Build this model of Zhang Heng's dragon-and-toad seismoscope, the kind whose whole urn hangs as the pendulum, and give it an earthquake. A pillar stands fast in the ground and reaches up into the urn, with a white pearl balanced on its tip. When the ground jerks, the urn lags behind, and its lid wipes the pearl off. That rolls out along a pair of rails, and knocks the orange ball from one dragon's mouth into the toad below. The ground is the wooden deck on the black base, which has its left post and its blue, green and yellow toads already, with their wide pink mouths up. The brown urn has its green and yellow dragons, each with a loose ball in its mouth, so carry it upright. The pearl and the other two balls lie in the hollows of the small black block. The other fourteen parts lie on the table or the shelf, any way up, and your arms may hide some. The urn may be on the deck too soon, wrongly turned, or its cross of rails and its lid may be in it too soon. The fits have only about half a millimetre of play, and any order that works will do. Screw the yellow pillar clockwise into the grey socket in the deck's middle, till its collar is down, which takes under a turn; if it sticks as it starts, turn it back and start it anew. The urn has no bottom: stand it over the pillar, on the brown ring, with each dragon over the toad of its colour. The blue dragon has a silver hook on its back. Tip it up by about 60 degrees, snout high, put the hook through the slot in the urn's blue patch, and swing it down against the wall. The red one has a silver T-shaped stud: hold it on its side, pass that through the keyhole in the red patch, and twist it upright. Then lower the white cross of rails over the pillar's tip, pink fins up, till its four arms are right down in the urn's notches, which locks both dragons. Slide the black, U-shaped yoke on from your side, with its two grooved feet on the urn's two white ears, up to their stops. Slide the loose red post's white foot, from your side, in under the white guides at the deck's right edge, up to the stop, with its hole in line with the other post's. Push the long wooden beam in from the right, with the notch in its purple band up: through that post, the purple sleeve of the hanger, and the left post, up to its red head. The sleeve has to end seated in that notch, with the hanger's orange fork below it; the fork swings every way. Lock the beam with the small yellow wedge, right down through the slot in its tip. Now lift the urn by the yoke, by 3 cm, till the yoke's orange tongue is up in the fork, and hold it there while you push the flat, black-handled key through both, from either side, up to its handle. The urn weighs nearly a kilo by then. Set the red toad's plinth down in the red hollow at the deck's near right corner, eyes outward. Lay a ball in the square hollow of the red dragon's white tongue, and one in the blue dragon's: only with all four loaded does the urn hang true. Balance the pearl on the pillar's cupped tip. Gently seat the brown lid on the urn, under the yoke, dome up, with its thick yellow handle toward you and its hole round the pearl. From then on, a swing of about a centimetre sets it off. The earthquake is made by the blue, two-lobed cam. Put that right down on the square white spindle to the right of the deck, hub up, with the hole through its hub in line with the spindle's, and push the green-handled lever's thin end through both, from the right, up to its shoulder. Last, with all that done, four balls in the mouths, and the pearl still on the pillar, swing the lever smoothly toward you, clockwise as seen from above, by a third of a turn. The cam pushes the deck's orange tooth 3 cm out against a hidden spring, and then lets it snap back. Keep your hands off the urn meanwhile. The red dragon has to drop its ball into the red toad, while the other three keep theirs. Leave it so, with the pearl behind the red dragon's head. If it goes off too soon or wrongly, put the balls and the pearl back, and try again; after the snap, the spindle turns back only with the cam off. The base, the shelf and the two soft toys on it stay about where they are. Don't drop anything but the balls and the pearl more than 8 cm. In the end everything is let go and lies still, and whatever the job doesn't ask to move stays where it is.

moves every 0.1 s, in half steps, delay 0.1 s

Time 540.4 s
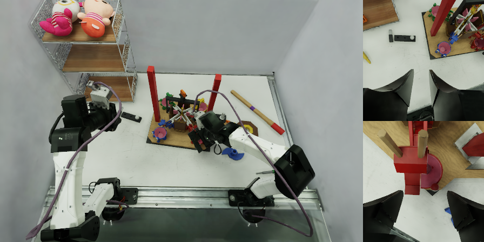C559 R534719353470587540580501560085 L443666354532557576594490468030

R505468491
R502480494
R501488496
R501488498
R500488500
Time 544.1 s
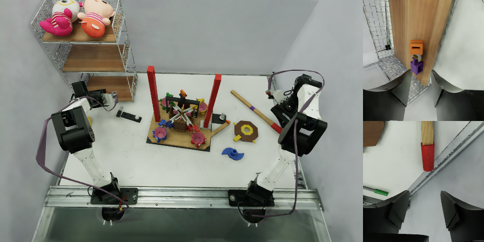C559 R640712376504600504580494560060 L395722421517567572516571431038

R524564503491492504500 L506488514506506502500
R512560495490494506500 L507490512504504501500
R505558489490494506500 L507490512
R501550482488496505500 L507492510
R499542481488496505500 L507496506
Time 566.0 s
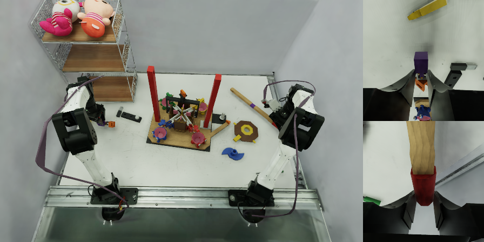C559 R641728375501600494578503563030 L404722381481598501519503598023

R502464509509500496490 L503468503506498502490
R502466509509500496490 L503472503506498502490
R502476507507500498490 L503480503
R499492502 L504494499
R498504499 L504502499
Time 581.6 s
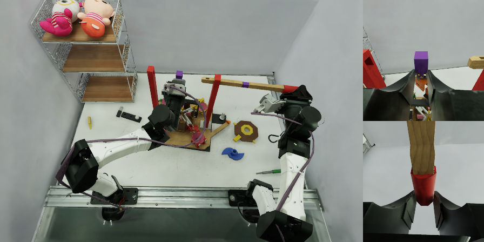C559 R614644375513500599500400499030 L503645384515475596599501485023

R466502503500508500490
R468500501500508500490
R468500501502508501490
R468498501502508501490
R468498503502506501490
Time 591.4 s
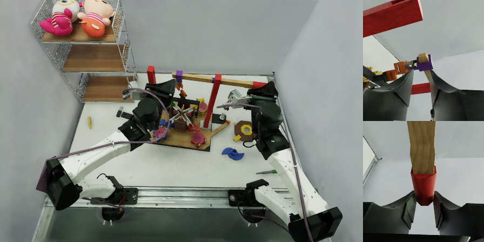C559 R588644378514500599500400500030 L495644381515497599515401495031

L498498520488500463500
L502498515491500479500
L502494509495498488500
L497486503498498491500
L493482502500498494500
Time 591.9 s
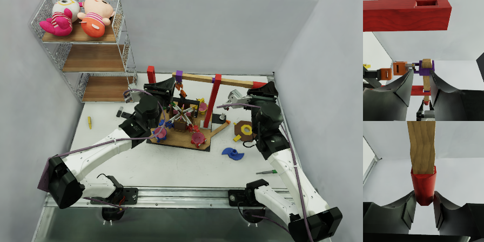C559 R588644378514500599500400500030 L496646384516501599501400501031

L493482502
L493484502
L493486502
L496494501
hold
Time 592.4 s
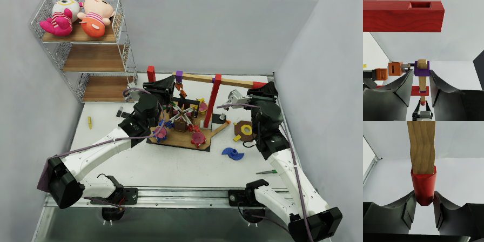C559 R588644378514500599500400500030 L495644384515500599499400501031

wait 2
L498496499
L498496499
L498496501
L499498504
L501498511
L502498515
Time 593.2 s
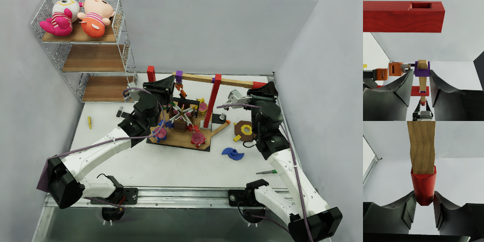C559 R588644378514500599500400500030 L495644384515501599499400501031

L506500524
L508504529
L510506532
L511504528
L512502522
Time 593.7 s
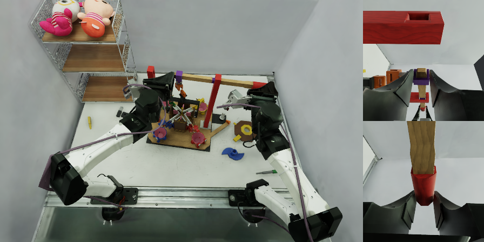C559 R588644378514500599500400500030 L495644389512502599500400502031

L513498514
L512496508
L509496505
L508494502
L508496502
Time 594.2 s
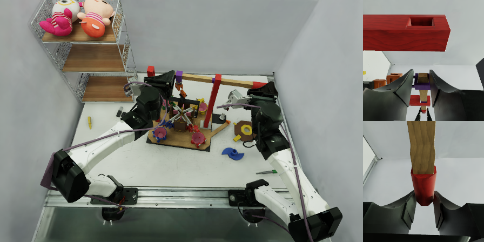C559 R588644378514500599500400500030 L495645391513502599500400502031

L508496502
L508496502
L506496502
L502498501
hold
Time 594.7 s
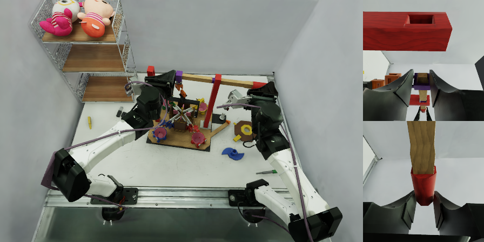C559 R588644378514500599500400500030 L496644391515501599499400501031

hold
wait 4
L500502500
L500502500499498502494
L500502500499498502494
R498500499 L500502500499498502495
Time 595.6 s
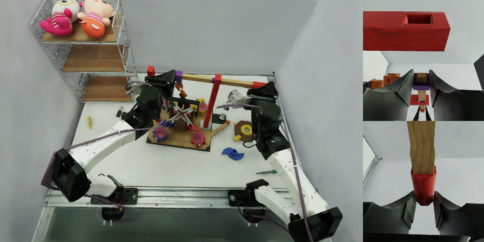C559 R588644378514500599500400500030 L496644391515500599499400501026

R496500501
R491500502
R485500502
R478500504
R474500505
R471500506 L504500499
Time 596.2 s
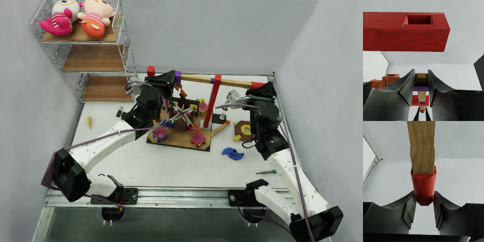C559 R585644378514500599500400500030 L496644391514500599499400501025

R469498508 L507500498
R464494509 L511500499
R462494510 L514502496
R460494509 L518504495
R458492509 L521504493
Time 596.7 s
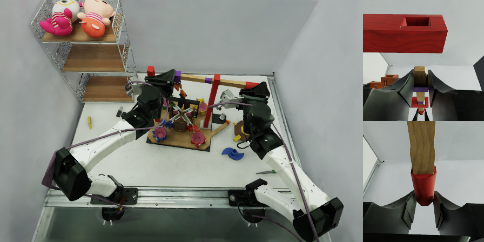C559 R579645379515500599501400499030 L496644392512500599499400500025

R460492509 L520502495
R460492509 L518502495
R466492509 L518500495
R473492507 L516500494
R482492505 L516500494
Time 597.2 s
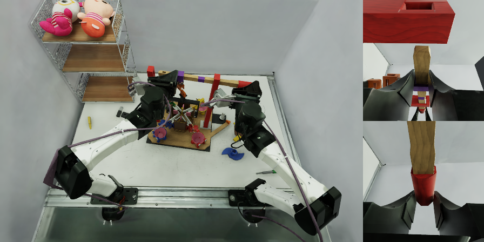C559 R574645380515499599502400499030 L499644392512501599499400501025

R488492505 L514500494
R488492505 L512500495
R488492505 L510498494
R489492503 L510498494
R496494501 L508498494
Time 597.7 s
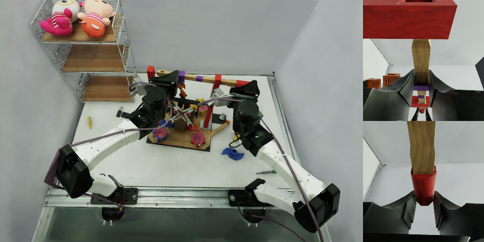C559 R572644381515500599501400499030 L499644392512501599499400501025

R498496499 L508500494
L507500496
L505500495
L505500497
hold
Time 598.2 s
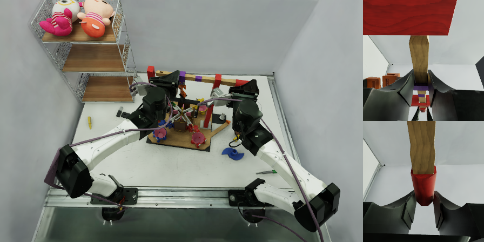C559 R572644381515500599500400500030 L500644391513501599500400501025

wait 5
R500498500
R499498498
R497498497
R494498498
hold
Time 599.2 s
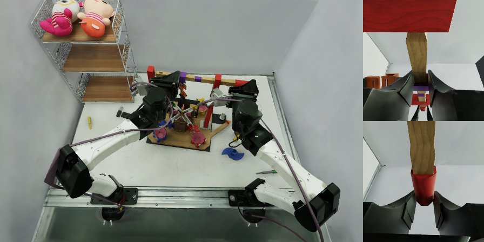C559 R571644381514500599500400500030 L501644391514501599500400501025

hold
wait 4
R500500500
hold
R496500499
R494498500
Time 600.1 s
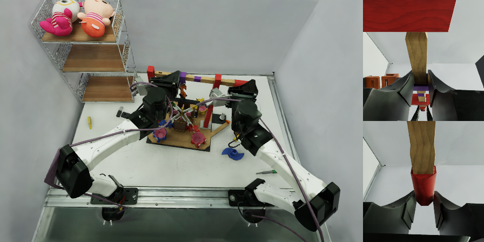C559 R571644381514500599500400500030 L501644391514501599500400501025

R489498501
R485498502
R484498504
R484498504
R487500503
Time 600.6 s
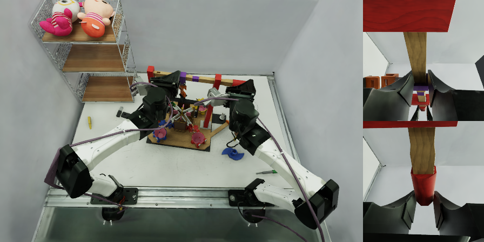C559 R568644381515500599500400500030 L501644391514500599500400500025

R489500503
R493500502
R495500503
R495500503
R496500501
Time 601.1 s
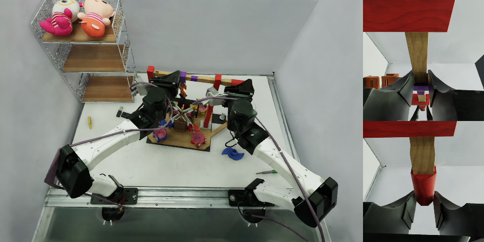C559 R567644381515500599500400500030 L501644391514500599500400500025

hold
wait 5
R496500501
R493502502
R489502503
R487502503
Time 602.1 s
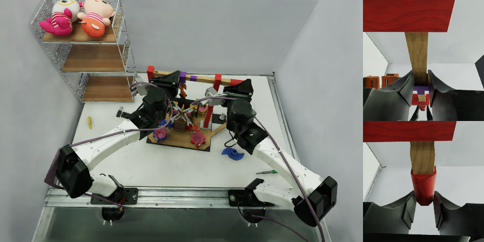C559 R566644381515500599500400500030 L501644391514500599500400500025

R485500502
R485500502498500501490
R484498504
R484500504
R485500502
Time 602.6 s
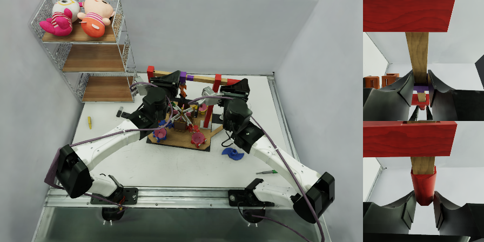C559 R563644382515500599500400500030 L501644391514500599500400500025

R485500502
R481500503
R479500502
R481500503
R481500503
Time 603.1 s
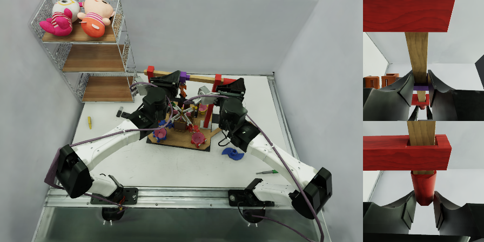C559 R559644382515500599500400500030 L501644391514500599500400500025

R485500502
R489500503
R496500501
hold
hold
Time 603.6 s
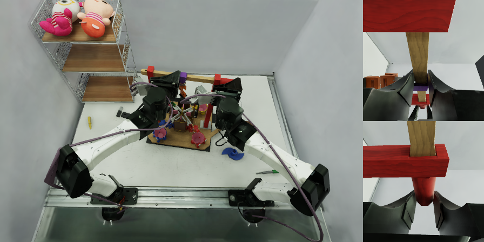C559 R557644383514500599500400500030 L501644391514501599500400501025

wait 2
L498500499
R500498500 L498500501
R500500500500500500531 L493500496500500500506
R502500499500500500531 L493502490500500500506
R502500499500500500529 L491502474500500500505
R502506499 L486500461
R502508499 L479490442502498501500
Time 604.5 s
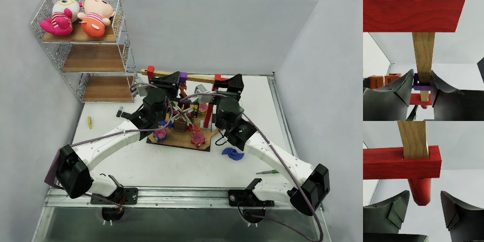C559 R557643383514499599502400499060 L500646389514501599501400501031

R503508497 L478490429501498504500
R502510484497502495500 L466486414503500511500
R503510474497504495500 L455488402503500518500
R505518452491506493500 L435502413503502534500
R510530434488508492500 L425516427501502548500
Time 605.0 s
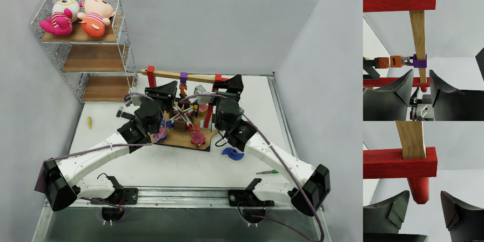C559 R556642380514498599503400498060 L496642372518500598505400499031

R525550432476504497500 L409548470494498571509
R541566437468500503500 L402580501489498592509
R565582462457496527500 L388606522479496604506
R574596481449490550500 L384618519471502610500
R573606493442490579500 L384618498464510606500
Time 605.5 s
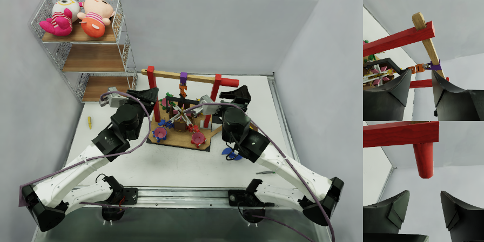C559 R563646370510512599515402510060 L474650372509511599547412506040

R569608490436492600500 L383610481459516601500
R541608466434494616500 L381598464457520592500
R520604443432496624500 L383588452455524585500
R490590418433500629500 L388572462452524576500
R474576401434504631500 L395560475447522568500
